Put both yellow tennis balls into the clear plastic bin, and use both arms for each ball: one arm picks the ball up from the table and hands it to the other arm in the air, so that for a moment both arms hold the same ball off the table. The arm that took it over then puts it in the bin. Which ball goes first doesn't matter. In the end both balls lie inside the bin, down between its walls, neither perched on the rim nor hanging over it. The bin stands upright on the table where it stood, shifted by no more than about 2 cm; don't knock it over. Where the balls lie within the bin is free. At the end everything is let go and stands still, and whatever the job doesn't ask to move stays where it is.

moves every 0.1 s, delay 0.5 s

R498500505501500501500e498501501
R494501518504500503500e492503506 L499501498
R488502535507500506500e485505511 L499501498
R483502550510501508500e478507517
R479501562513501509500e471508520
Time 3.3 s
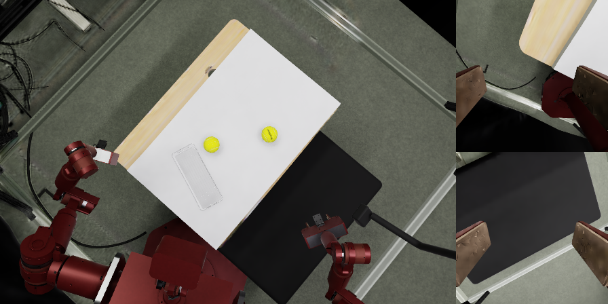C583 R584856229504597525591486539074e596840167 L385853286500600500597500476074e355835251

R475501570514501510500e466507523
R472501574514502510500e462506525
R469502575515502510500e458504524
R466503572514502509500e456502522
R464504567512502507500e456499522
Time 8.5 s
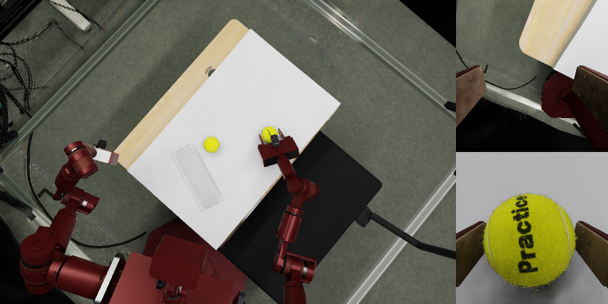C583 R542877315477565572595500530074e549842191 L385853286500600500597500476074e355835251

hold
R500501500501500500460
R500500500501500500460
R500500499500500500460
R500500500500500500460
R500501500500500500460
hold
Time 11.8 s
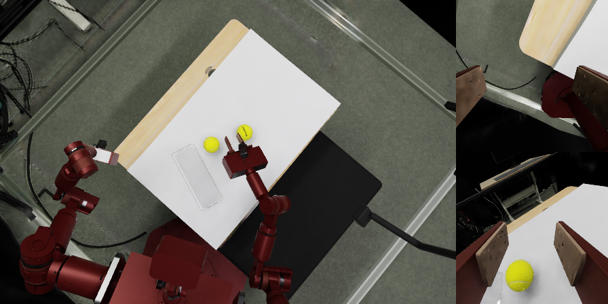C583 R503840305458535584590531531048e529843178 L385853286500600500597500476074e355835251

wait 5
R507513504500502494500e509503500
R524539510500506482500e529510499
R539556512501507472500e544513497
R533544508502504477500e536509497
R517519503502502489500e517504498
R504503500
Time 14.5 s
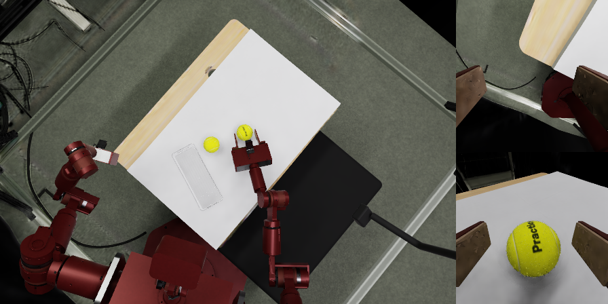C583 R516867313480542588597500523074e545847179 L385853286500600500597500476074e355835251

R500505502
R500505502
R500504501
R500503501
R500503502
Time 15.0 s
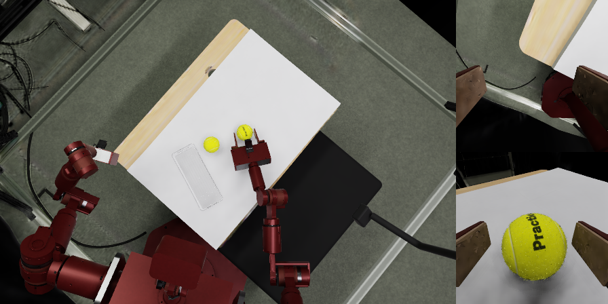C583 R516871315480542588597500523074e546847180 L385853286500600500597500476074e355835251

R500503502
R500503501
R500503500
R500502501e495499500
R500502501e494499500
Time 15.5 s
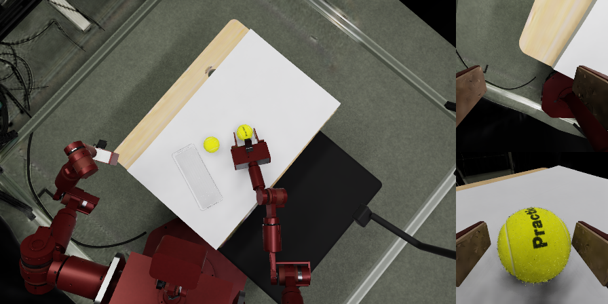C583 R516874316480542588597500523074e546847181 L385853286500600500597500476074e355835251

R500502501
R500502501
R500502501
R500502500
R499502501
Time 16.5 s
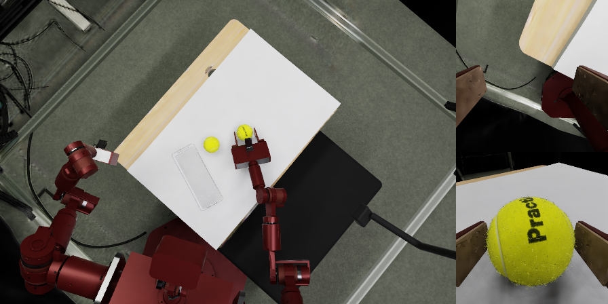C583 R517876316480543588597500522074e546847181 L385853286500600500597500476074e355835251

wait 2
R501500500500500500460
R500500500500500500460
R500500500500500500460
R500500500500500500460
R500500500500500500460
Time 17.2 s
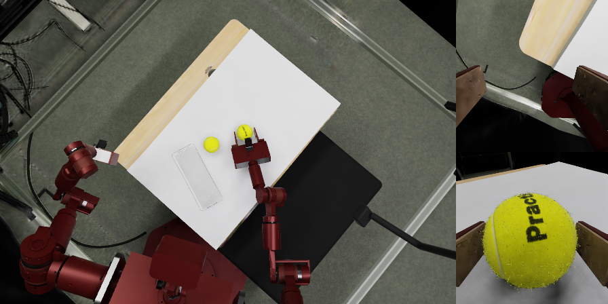C583 R516877317480543588597500522074e546847182 L385853286500600500597500476074e355835251

hold
hold
hold
hold
hold
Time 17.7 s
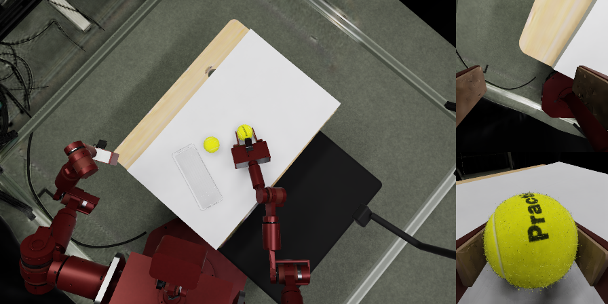C583 R516877317480543588597500522060e546847181 L385853286500600500597500476074e355835251

R496486495500499503490
R492472491500499505490
R482468480499498510490
R473467470499497514490
R471469466500496514490
R469468466500496515490
R470468466500497515490
R470468466500497515490
R482482480499498509490e499502488
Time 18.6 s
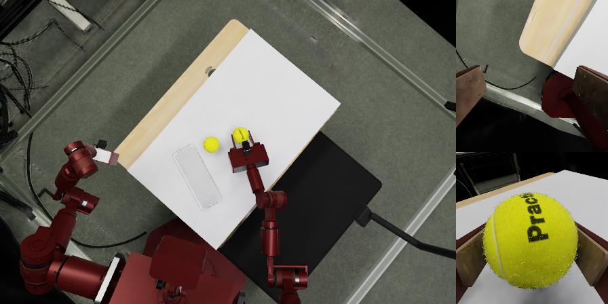C583 R510866310473541587596510525060e543848177 L385853286500600500597500476074e355835251

R496496495e506502499
hold
hold
hold
L505501501500500499500e501500500
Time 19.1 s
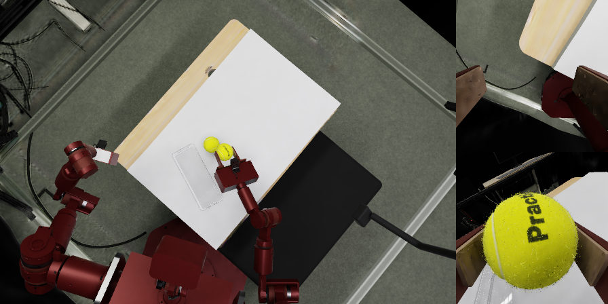C583 R495848293457531585588535531060e536850164 L385853286500600500597500476074e355835251

L518504504501499495500e504501500
L536506508501499490500e509502499
L553507509501499486500e513503500
L567506509501498483500e517503499
L578503508500497480500e520503499
L584498505499496478500e521503498
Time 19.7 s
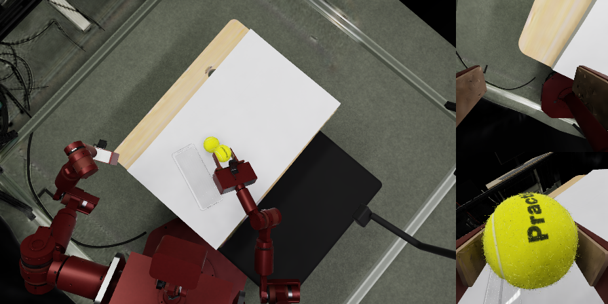C583 R494848292457532584588537531060e537850164 L386854286502600501597499477074e355835251

L587493503497495477500e522503497
L589488500496494475500e524503496
L587483498495494475500e523503495
L580479496493494477500e522501496
L571477495493494479500e521501497
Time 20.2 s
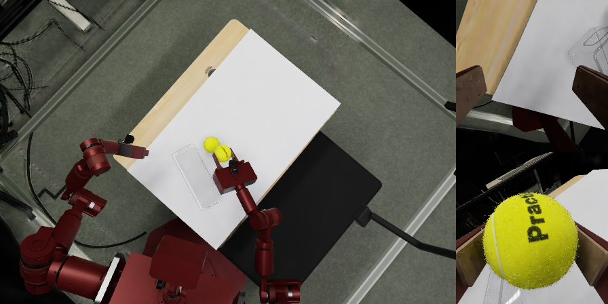C583 R494848292457532584588537531060e537850164 L419856292532595504593470481074e363837250

L560477495494495482500e518501496
L548479495494496485500e515500497
L534484496495497489500e511500497
L519491498497498493500e506500498
L507497499e502500499
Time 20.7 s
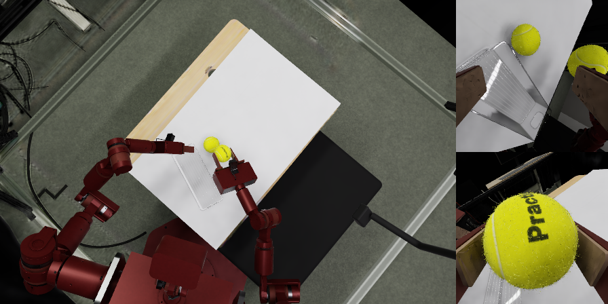C583 R494848292457532584588537531060e537850164 L464848293569572503572431495074e374838249

hold
hold
hold
hold
R490493505
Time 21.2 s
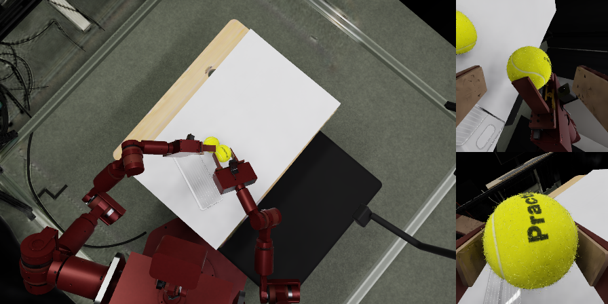C583 R494848292457532584588537531060e537850164 L483839292583556503556417505074e380838247

R481485510
R480484506
R480485501e495497508
R483489500e502499507
R486490500
R489493500
R491494500
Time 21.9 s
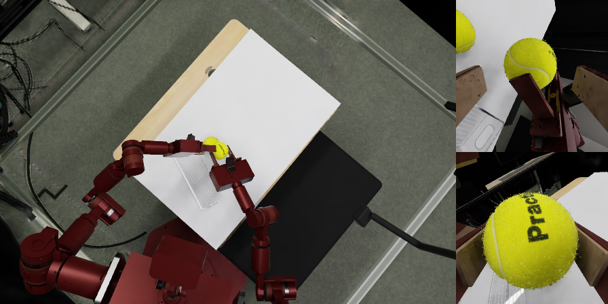C583 R490845294457532585588536531060e534849167 L483839292583556503555417505074e380838247

R496497500e508501504
Re511503504
hold
hold
hold
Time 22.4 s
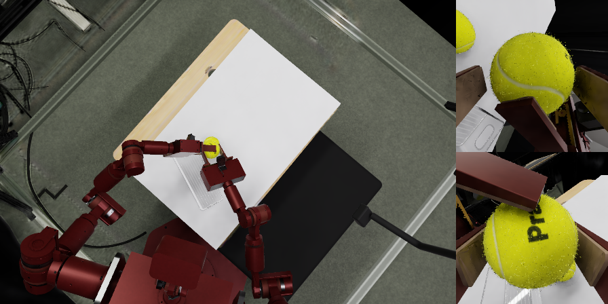C583 R483840295457532585588536531060e531847169 L483839292583556503555417505074e380838247

hold
R498499499
R497498499
Re507501503
Re508502503
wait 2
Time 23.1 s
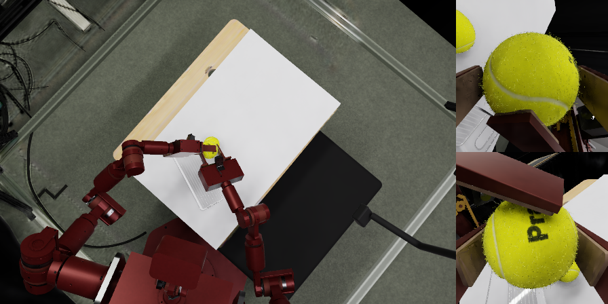C583 R482839294457532585588537531060e532848171 L483839292583556503555417505074e380838247

hold
L500500500500500500460
L500500500500500500460
L500500500500500500460
L500500500500500500460
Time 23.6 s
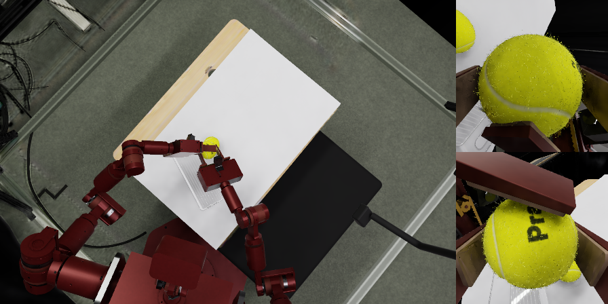C583 R481838294457532584588537531060e533848171 L483839292583556503555417505074e380838247

L500500500500500500460
hold
hold
hold
hold
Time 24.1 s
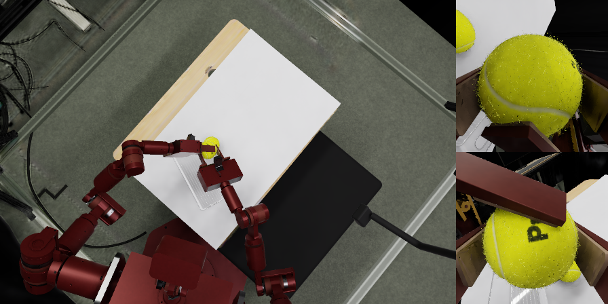C583 R481838294457532584588537531060e533848171 L483839292583556503555417505061e380838247

R500500500500500500515
R500500500500500500515
R500500500500500500508
hold
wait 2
R507492490
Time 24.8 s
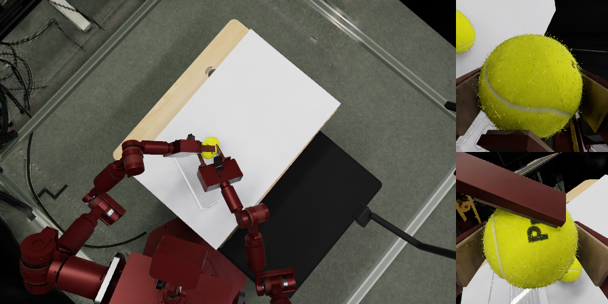C583 R481838294457532584588537531071e533848171 L483839292583556503555417505061e380838247

R514483480
R520476470
R524471464e519507488
R526470463e521506491
R526470463
R515483479
R504497495
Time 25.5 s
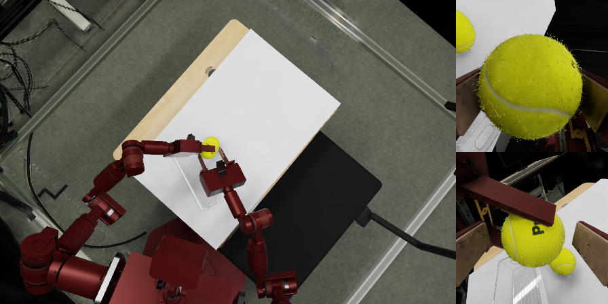C583 R485833288457531585588536532074e535849169 L483839292583556503555417505061e380838247

hold
hold
hold
L500503496502503503490e501497505
L501511485508511511490e505490513
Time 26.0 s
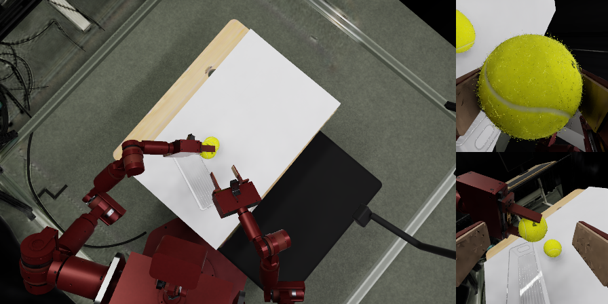C583 R495820273457531585588536532074e541851165 L483839292583556503555417505061e380838248

L497520475514520521490e510482523
L487527475518525528490e513474529
L473529483521527533490e514469531
L462525495522526535490e514467530
L457517506520523533490e513468526
L460508512516517527490e510474519
L474502510510509517490e506483512
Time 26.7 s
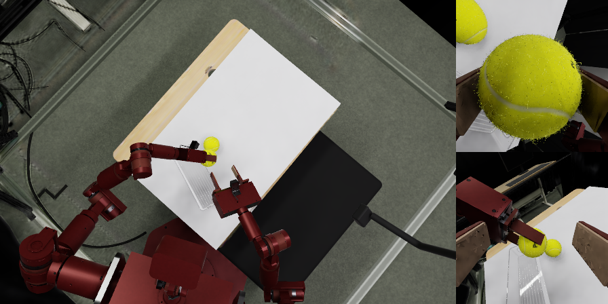C583 R495820273457531585588536532074e541851165 L483847283568573496571433481061e383833254

L491500505504503506490e503493505
L499499501
L500500500
hold
hold
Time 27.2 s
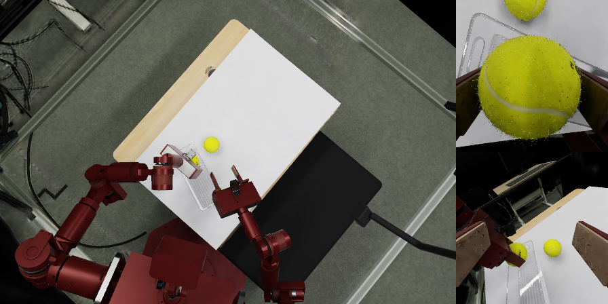C583 R495820273457531585588536532074e541851165 L465856281519598505577488437061e389819266

L499504501
L498508501
L498509501
L498509501
L499508501
L499508501
L500509500
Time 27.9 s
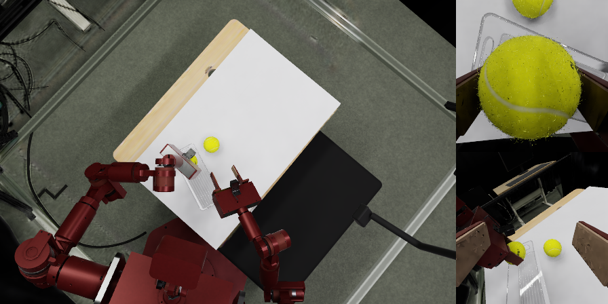C583 R495820273457531585588536532074e541851165 L463857282514599507575494435061e390817267

L500510500
L500510500
L499510500
L500509500
L500509500
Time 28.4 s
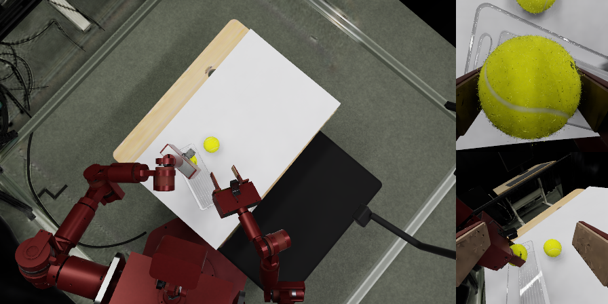C583 R495820273457531585588536532074e541851165 L463861283514599507575494435061e388819266

L500508500
L500508500
L500507500
L499507500
L500506500
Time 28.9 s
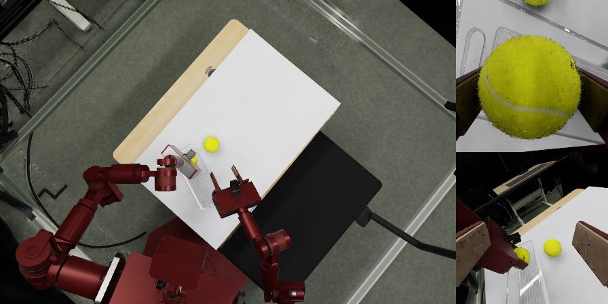C583 R495820273457531585588536532074e541851165 L463866283514599507576494435061e387821265

L500505500
L500505500
L500505500
L500504500
L500503500
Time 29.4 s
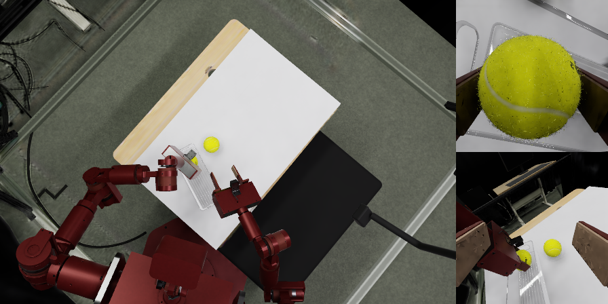C583 R495820273457531585588536532074e541851165 L463870283514599507576494435061e386823264

L500503500
L500503500
L500503500
L500503500
L499502500
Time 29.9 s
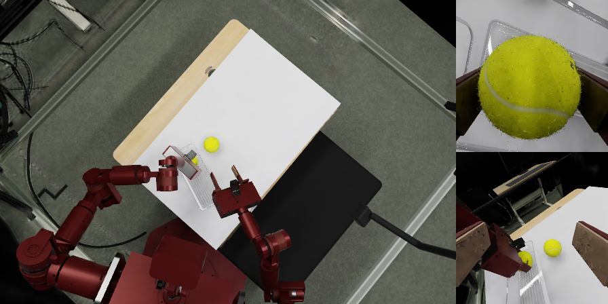C583 R495820273457531585588536532074e541851165 L463872283514599507576494435061e386823263

L500502500
L500503500
L500503500
L500502500
L500502500
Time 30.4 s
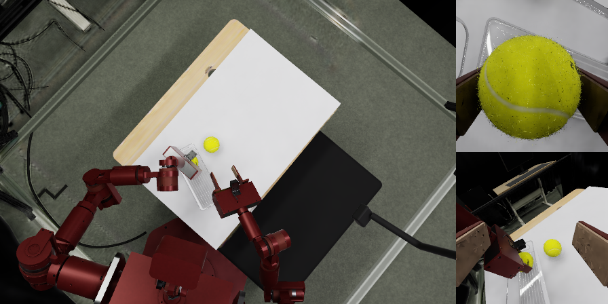C583 R495820273457531585588536532074e541851165 L463874283514599507576494435061e386824263

L500503500
L500502500
L500501500
hold
hold
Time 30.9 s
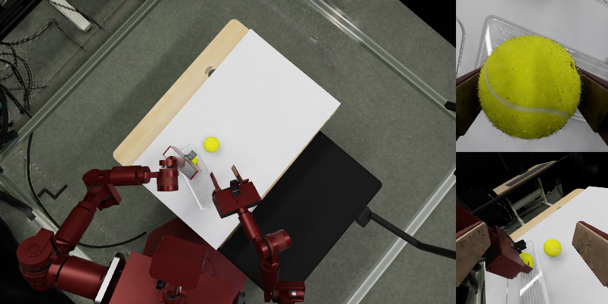C583 R495820273457531585588536532074e541851165 L463875283514599507576494435061e385824262

hold
L500500500500500500515
L500500501500500500515
L500500501500500500509
hold
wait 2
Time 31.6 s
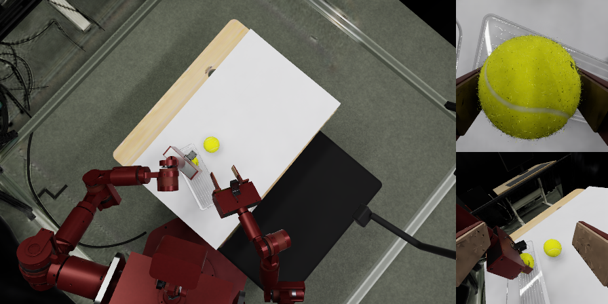C583 R495820273457531585588536532074e541851165 L463876283514599507576494435063e385824262

L500490500
L500480500
L500469500
L500462500
L501459501
L501459501
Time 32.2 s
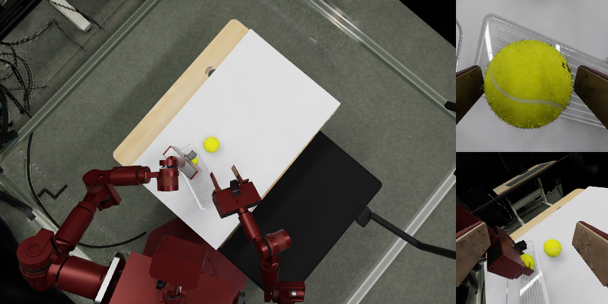C583 R495820273457531585588536532074e541851165 L462876283514599507576494435076e385824263

L501477500
L501493500
hold
hold
L506502504501501499500e501498501
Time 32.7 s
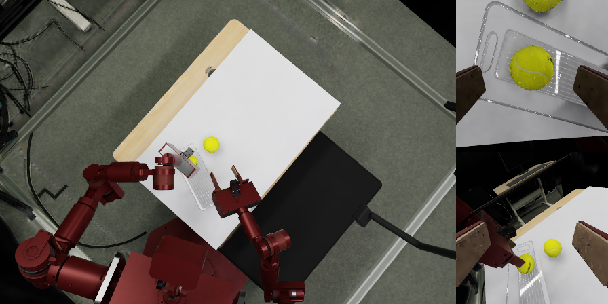C583 R495820273457531585588536532074e541851165 L461859284513599507576495436076e388818267

L520508513504504497500e503494503
L533514524508506495500e504490505
L538515532511508493500e505489506
L534512532511508494500e504490505
L521508522508505496500e503493504
L508503509504502498500e501497502
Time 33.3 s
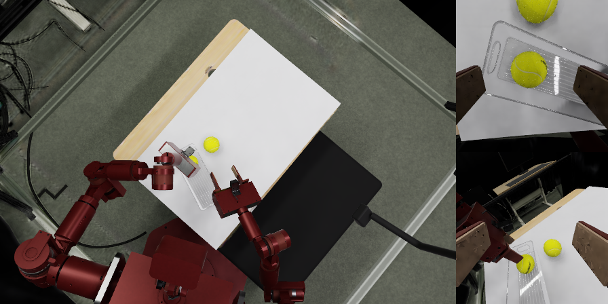C583 R495820273457531585588536532074e541851165 L464855285515598509575494434076e390815269

L501500502
hold
hold
hold
L501505502
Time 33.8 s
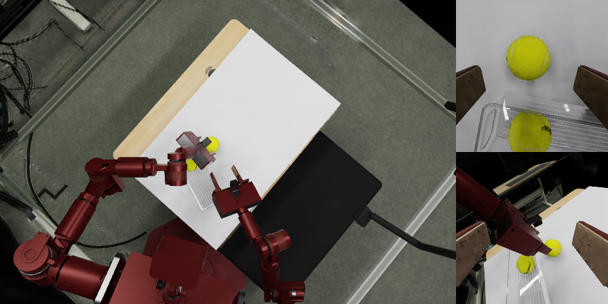C583 R495820273457531585588536532074e541851165 L479861297525594521567499425076e392811271

L502511504
L502513505
L501513504
L501512504
L501507502
L502506501
L502508502
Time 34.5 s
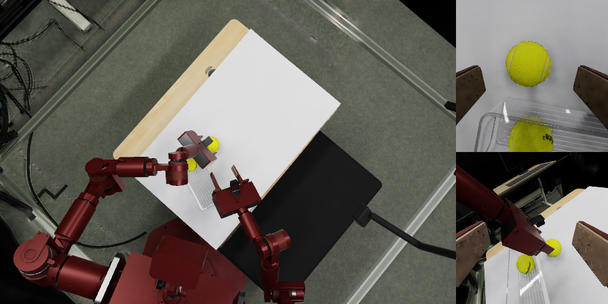C583 R495820273457531585588536532074e541851165 L480863299526594522566499425076e392811271

L502509502
L502508502
L502507501
L502506501
L502506501
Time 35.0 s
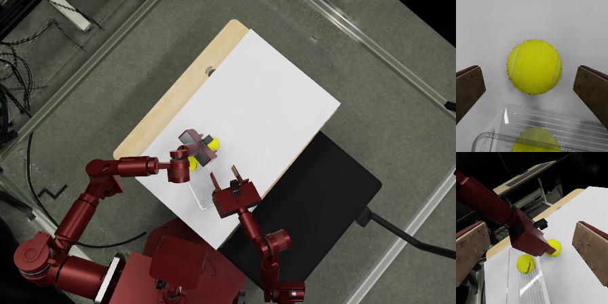C583 R495820273457531585588536532074e541851165 L480868301526594522566500425076e392813270

L502505501
L501505501
L501504501
L501504501
L501503501
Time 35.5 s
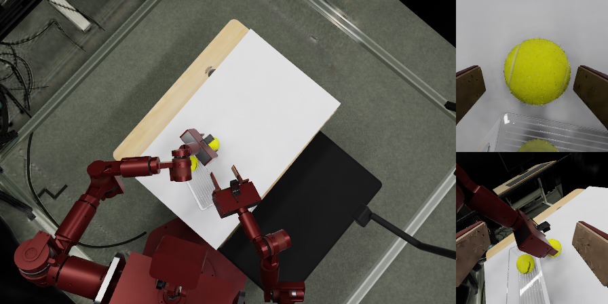C583 R495820273457531585588536532074e541851165 L481872302526594522566500425076e393814269

L501503500
L501503500
L501503500
L501502501
L501502501e501496503
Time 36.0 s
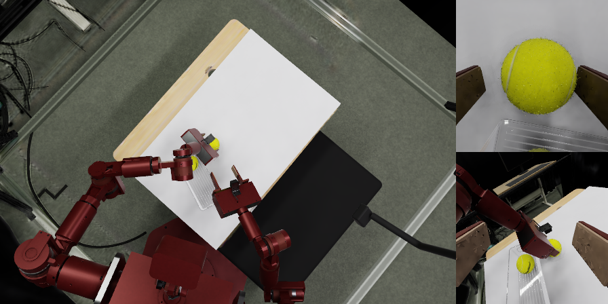C583 R495820273457531585588536532074e541851165 L482874303526594522566500425076e393814268

L500503500e500496503
L500502500
L501502500
L501502501
L501502501
